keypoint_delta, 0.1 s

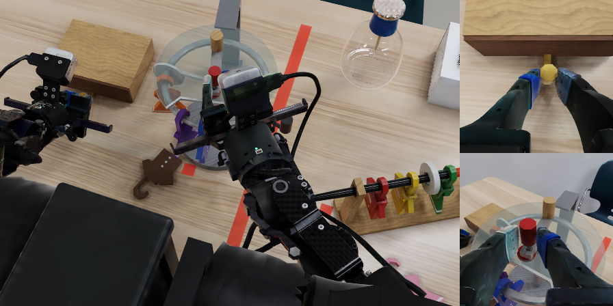R -17 592 406, -35 16 92, 93 -1 35, 14. L -235 776 489, 21 67 72, 96 0 -29, 15. Camera 800, 0 89 45, 100 0 0

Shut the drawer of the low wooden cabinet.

R498500500513501505486502494 L500500500486500504514500496
